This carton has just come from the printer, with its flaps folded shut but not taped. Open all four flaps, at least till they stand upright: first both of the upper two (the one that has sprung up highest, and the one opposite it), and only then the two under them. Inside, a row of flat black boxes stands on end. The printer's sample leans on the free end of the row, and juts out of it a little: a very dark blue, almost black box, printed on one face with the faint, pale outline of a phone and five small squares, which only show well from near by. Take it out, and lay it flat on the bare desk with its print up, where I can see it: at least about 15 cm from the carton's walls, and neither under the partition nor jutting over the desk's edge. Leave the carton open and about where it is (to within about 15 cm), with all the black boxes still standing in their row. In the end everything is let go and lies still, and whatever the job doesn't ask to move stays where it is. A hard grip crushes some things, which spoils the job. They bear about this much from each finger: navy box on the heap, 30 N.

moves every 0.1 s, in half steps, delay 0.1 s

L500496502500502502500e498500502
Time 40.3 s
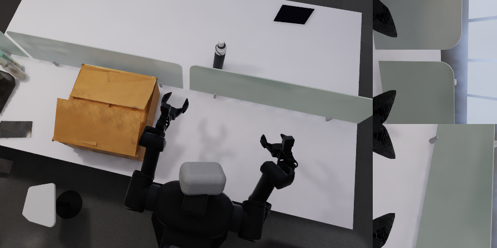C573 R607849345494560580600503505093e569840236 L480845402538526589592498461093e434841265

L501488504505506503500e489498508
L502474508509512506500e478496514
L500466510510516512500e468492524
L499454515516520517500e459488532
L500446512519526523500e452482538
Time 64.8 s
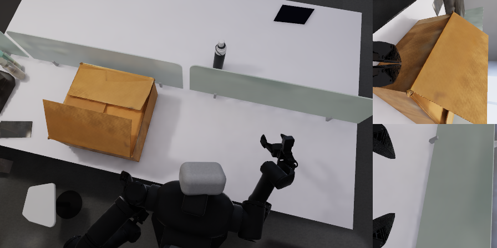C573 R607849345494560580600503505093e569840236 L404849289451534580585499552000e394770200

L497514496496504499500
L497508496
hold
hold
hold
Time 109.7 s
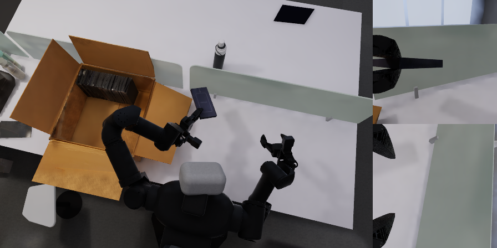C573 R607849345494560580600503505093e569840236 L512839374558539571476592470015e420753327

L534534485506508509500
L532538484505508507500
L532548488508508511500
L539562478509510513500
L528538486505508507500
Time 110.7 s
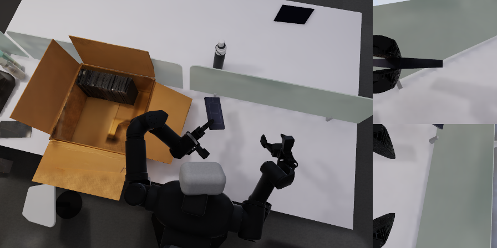C573 R607849345494560580600503505093e569840236 L527863367562540567457589486015e443771333

L522554488508508509500
L525568483506508511500
L516548487503506506500e513548491
L515544491505504505500e502550489
L509552492503502506500
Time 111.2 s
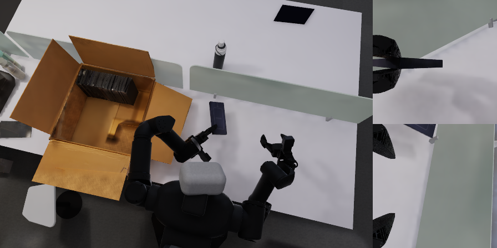C573 R607849345494560580600503505093e569840236 L533877364563541565451587493015e451782331

L514552487501504504500
L511540494503504504500
L506534497e496536489
L502528498e486536489
L494524499
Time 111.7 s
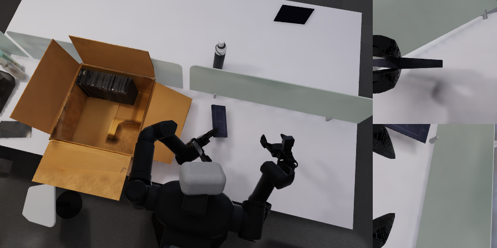C573 R607849345494560580600503505093e569840236 L535887362564542564448585497015e453792328

L498518502
L502514502
L502514500
L502514498e484524491
L502514500e482526489
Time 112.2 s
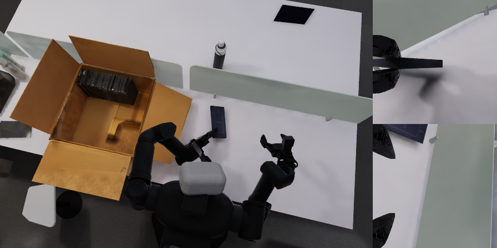C573 R607849345494560580600503505093e569840236 L535892362564542565448585496015e452796326

L496512501
L498502502
hold
hold
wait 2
L504506497501500514535
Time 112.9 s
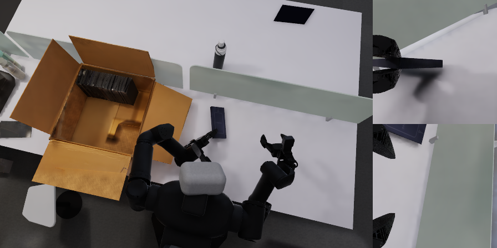C573 R607849345494560580600503505093e569840236 L535893362564542565448585496015e451799325

L507514493499500529535
L502514491498502531528
L489516496499502529511e521482504
L473510499500502520500e493494503
L466506494500502510500
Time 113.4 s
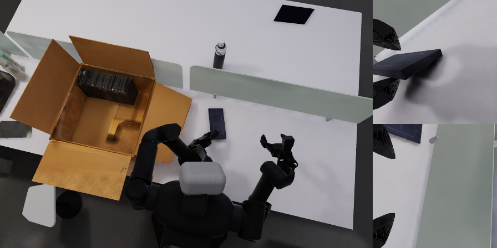C573 R607849345494560580600503505093e569840236 L533897361552556564430571495049e457795326

L457502498499500506500
L457498498
L465464501
L473432499
L482414501e453448519
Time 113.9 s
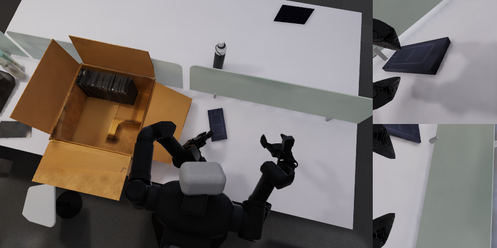C573 R607849345494560580600503505093e569840236 L524893360550559564427568495049e450790328

L484412499502500498500e448450516
L480414500
L485412499499500496500
L492446502
L496482501
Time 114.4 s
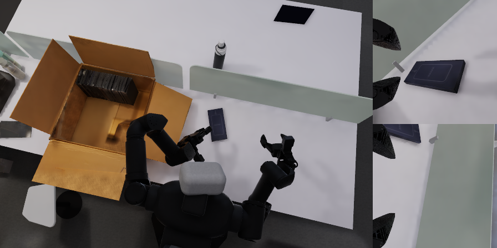C573 R607849345494560580600503505093e569840236 L520873360551557564428569495049e441777332

hold
hold
hold
hold
hold
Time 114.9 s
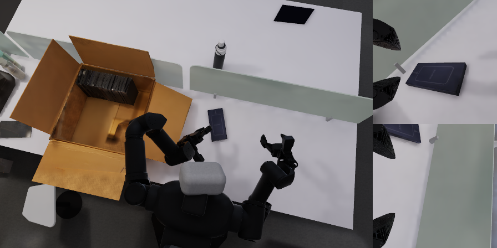C573 R607849345494560580600503505093e569840236 L520871360552557564429570495049e440775332

hold
hold
hold
hold
hold
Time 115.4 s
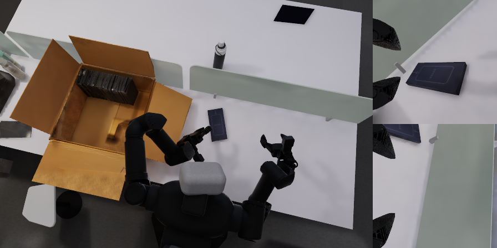C573 R607849345494560580600503505093e569840236 L520871360552557564429570495049e440775332

hold
hold
hold
hold
hold
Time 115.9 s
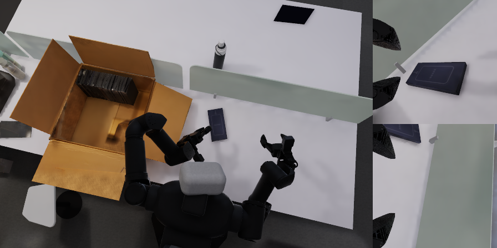C573 R607849345494560580600503505093e569840236 L520871360552557564429570495049e440775332

done
